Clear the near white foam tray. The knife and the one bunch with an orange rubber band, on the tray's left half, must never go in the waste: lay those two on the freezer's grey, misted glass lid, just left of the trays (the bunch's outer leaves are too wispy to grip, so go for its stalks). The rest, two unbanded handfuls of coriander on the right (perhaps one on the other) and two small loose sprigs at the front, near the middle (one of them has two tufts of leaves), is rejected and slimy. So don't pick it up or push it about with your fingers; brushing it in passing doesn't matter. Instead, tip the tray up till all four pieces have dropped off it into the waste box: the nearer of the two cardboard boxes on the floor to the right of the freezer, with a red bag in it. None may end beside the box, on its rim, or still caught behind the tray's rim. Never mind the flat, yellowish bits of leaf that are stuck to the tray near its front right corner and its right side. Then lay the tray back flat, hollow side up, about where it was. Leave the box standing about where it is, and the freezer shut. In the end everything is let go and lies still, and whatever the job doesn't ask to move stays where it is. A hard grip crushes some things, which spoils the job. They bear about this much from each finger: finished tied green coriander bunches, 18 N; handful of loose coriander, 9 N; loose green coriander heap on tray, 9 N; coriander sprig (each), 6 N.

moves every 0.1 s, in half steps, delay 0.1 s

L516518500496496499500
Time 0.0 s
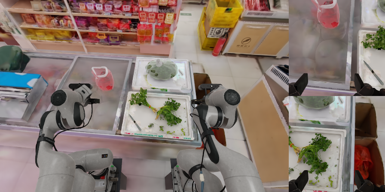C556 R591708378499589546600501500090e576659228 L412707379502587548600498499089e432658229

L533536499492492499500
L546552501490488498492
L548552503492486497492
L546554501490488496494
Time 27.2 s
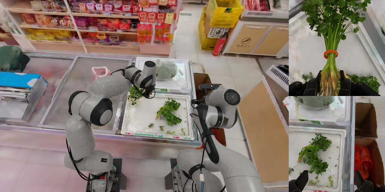C556 R591708378499589546600501500090e576659228 L509751422500600500561500579036e439643333

L465438519
L478456511
L494482501
L496494499
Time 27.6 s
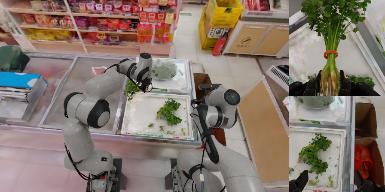C556 R591708378499589546600501500090e576659228 L502740425500600500561500579036e437641329

hold
hold
hold
hold
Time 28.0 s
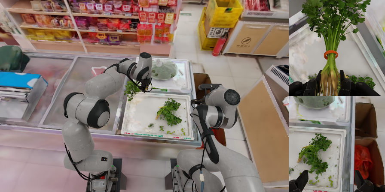C556 R591708378499589546600501500090e576659228 L502740425500600500561500579036e437641329

hold
hold
hold
hold
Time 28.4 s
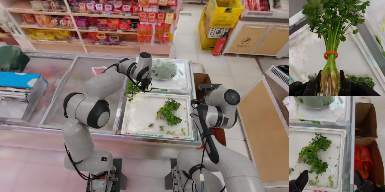C556 R591708378499589546600501500090e576659228 L502739425500600500561500579036e437641329

hold
R494508499500506498500 L481502503502508500500
R490514496500512498500 L460504508504518501500
R486522496501518496500 L437508513506524501500
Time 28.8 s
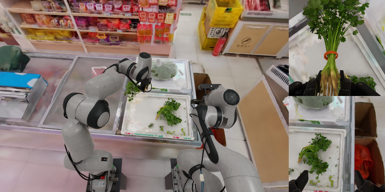C556 R590709378501589546600501497090e575659228 L500740426500600501565500576036e437640328

R487524494503520496500 L431510514506528501500
R488518496503514496500 L452508509504522501500
R486520496501516496494 L452506509504520501500
R484522496501522496494 L444506512506526501500
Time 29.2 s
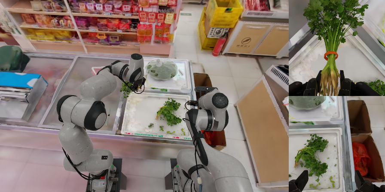C556 R587713377509588546599498485089e571660227 L488741428499600504577498564036e434638324

R484522498501518496500 L444508512506522501500
R486522496503518496500 L444508512504522501500
R485522494503520496500 L446508510504528501500
R484522496501518494500 L446506512504522501500
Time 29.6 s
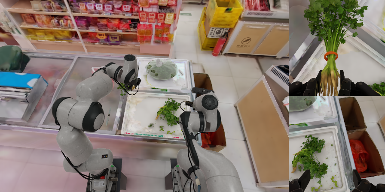C556 R584718376517588545596496471083e566661227 L476743431499600508588497548036e432636321

R486522496501518496496 L444508510506522499500
R486524496500522498500 L448508512506528501500
R484524498501518496500 L448508510506522501500
R484524498501518496500 L442508511504522501500
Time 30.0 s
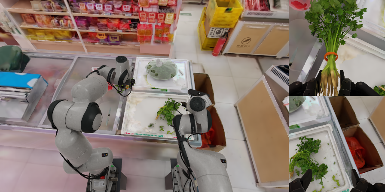C556 R581722375526587542591494458079e562662227 L464744433501599512595496532036e429635319

R484524498501522496500 L446508512506528499500
R484522496501518496500 L448506510504522499500
R484520498501518496495 L444508510504522501500
R483522495501520496495 L448508512506528501500
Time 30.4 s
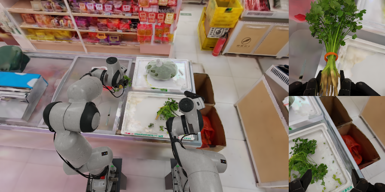C556 R578727374533586539584492446079e558661229 L452746435503599515599495515036e427635318

R484522498501518496495 L448506512506522501500
R484520498501518496500 L444508510504522501500
R484522498501522496500 L448506510504528501500
R482524497501518496500 L450506512504522499500
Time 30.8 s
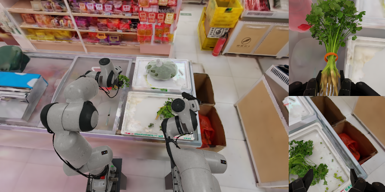C556 R575731373541585534575490435074e554659231 L441747438504598517600496496036e425635317

R484522498501518496495 L441510513506522499500
R484524496500522498495 L449510514506528501500
R483522495499518496500 L450508512504522501500
R484520500501516496500 L444510508504520501500
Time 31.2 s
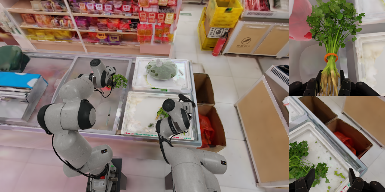C556 R571736372547583528565489425069e549657235 L428748440507598520598497478036e423635318

R484522496501520496500 L446510508506524499500
R481526493501518496500 L441512505504524499500
R484522498500518498500 L438514496504520499500
R486522496500518498500 L445514489504518501500
